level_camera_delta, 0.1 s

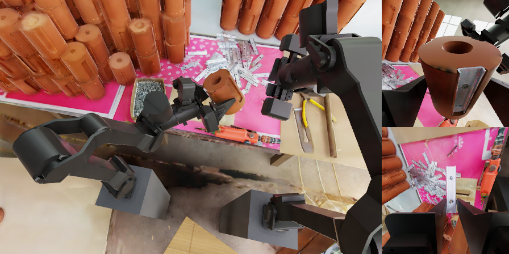R 205 448 336, -12 87 47, -27 43 -86, 14. L 90 479 324, 91 -12 39, 30 -44 -85, 74. Camera 678, 0 91 42, 100 0 0

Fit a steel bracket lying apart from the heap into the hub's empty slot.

R499497498500502502486 L500498499503501498460
